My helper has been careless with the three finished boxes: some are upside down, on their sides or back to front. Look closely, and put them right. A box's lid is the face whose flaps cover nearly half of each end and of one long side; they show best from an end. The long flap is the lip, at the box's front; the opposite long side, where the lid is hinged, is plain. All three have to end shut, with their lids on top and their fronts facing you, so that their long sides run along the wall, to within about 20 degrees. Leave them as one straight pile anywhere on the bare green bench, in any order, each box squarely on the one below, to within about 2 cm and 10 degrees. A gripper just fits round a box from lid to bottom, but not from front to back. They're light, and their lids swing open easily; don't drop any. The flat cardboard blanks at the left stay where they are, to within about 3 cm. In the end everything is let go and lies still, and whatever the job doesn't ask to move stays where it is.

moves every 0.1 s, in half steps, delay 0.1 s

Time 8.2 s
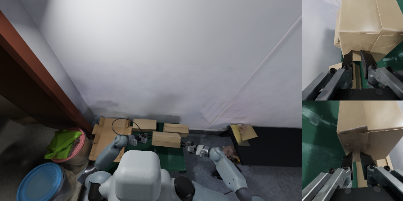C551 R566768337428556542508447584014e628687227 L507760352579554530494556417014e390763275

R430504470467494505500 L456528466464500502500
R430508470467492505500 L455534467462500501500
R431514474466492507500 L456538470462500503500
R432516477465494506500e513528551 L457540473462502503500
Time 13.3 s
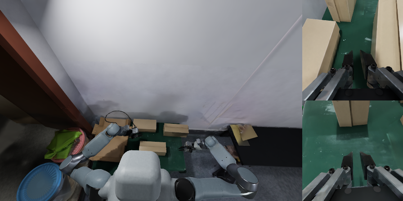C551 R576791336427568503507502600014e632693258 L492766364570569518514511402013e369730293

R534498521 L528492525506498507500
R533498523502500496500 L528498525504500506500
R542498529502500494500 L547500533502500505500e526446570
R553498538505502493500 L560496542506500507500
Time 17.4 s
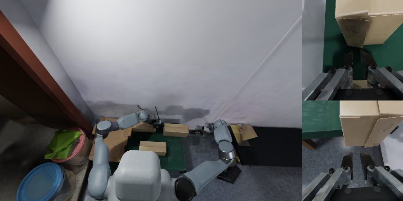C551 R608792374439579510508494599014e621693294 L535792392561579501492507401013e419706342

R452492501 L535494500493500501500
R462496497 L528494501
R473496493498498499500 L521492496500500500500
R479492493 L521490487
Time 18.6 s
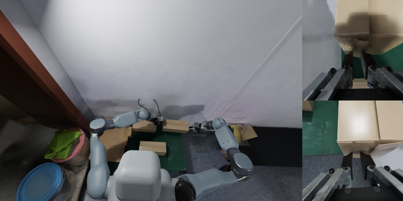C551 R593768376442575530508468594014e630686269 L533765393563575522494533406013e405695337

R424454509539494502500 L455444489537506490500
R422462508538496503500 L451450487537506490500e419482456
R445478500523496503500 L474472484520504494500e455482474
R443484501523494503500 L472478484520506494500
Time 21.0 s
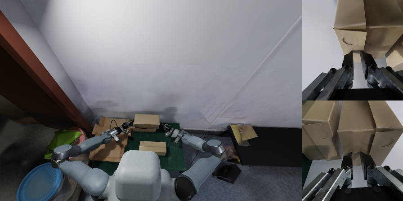C551 R526774394417498556501400498014e614702304 L465763398579498561500600504013e362708296

R469506497504494500500 L495510496
R477504499 L501508492
R479504498 L506506492
R479504498e478492525 L506506492
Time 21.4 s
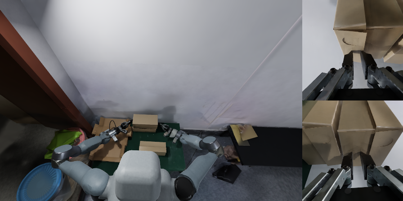C551 R523776394416498555501400496014e610702310 L462764398579497562500600505013e362709296

R479504498e474488530 L505506493
R480504496 L507506494
R482506496 L508506492
R482506496 L508506492
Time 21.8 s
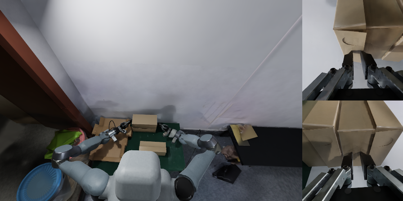C551 R521776395417497555501400496014e607701313 L461765399578497562500600505013e362709296

R483506495e485496515 L510504491
R485506494e487494514 L513504490
R486506492 L513504490
R486504492 L515502491
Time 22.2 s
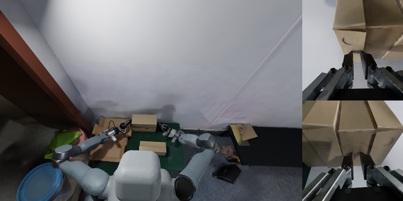C551 R521776395417496555502400496013e606701315 L460766399579496562500600505013e362709296

R486504492 L515502491
R486504492 L513504490
R486504492 L513504490
R486504492 L515502491
R486504492 L515502491
R486504492 L513502490
R486504492 L513504490
R486504492 L515504491
R486504492 L515502491
R498510495 L502500494
R508514497499498497500 L494500498499504502500
R527508494 L483498499
R543500491 L472496503
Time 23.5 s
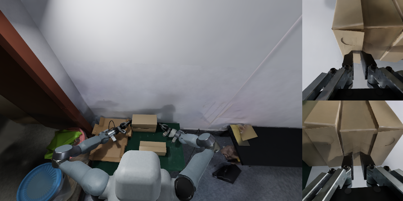C551 R522778395416497554501400496013e606699314 L460766398580498560500600504013e362709296

R549482482503502488500e525454478 L464502493500498500500
R540470469508502477500e534428467 L463508480497500501500
R518470464511498470505 L475514472486500503500
R505476469512498468505 L489512469480500502500
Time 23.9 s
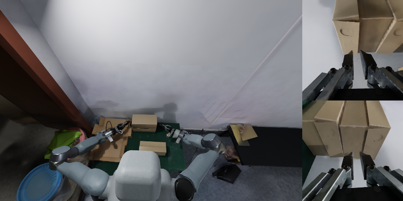C551 R530774390416507554486401492015e611690309 L453769395580502560498600499013e360707292

R497480472513496466511 L502502470478500501500
R497480472513496466509 L502502475478500501500
R495482472513496466515 L504500476478500501500
R493482471512494468511 L504502476478500501500
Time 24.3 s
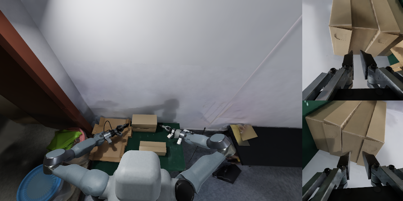C551 R530772384418524553462409482028e614677303 L452772390580514559496598482013e357703287

R491484470512492468518 L506500476478498499500
R492484473512492468513e505450469 L506502476477498499500
R489486471512490468520e499450471 L507504473477500499500
R488484473512488468514 L507504475477498499500
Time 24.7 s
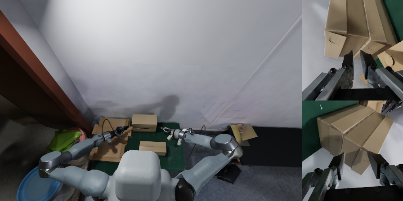C551 R528770379423539550443423472048e614665298 L453774385579525556496593465013e355700282

R488488473510486467520 L507504473477498499500e493498475
R488488473512486468514 L508502471477498497500e493498475
R487490470510486467520 L508504471477498497500
R485490469509484469514 L508508471477498497500
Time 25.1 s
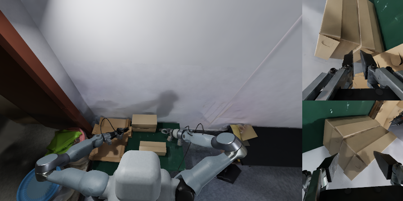C551 R527768373430554546429441461070e609653296 L454777379578534552497585448013e354699278

R484490471509482469518 L507504473477498497500
R489494471507482468512 L507506473477498497500
R487494470507480468514 L509506474477496497500
R487494470507480468509 L509506474477496497500
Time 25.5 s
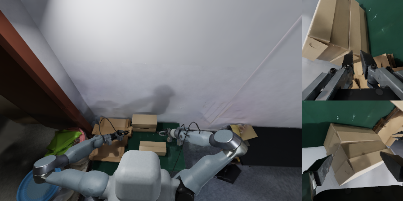C551 R524767368438567541424461448090e601642296 L455779374578541547500575434013e354698276

R485494469505480469510e459454495 L510506472477498497500
R485494469504478471506e459458495 L507508473477498497500
R482494470504476471505 L507508475477498499500
R484496471504476471500 L509508475477498499500
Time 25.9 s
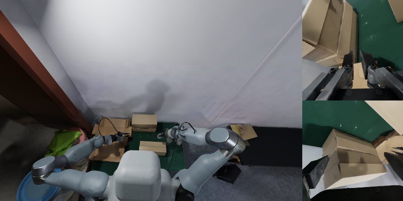C551 R522766361450580533427482434099e589631295 L457783367578548539503560420013e353698275

R484496471504476471500 L510506476477498499500
R484498471501476472500 L511506474477498499500
R482498470500474474500 L513506475478500499500
R483498473500472474500 L513506475478500499500
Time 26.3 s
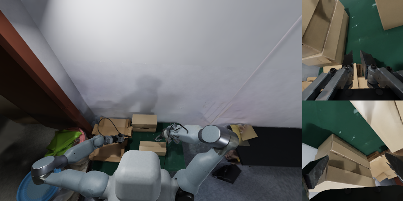C551 R520766357460588527436495423100e579625296 L458785362578554532504547412013e353697276

R484500471499472473500 L511504479477500499500
R483500473499472473500e468490504 L511504479477502499500
R483500473496472474500e483498508 L510506482478502501500
R480500476496472479500 L509508484478502501500
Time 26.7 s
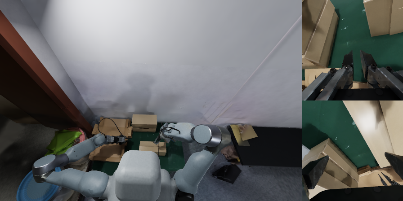C551 R518766351474595518453504412100e569621296 L461787356579558521503530405013e354698278

R481506474494472478500 L511506485478504501500
R484508471493472477500e482508522 L508506486477504503500e506516516
R483508473493470477500e496518529 L508504486479504504500e506516516
R478510471491472481500 L511506485480504502500
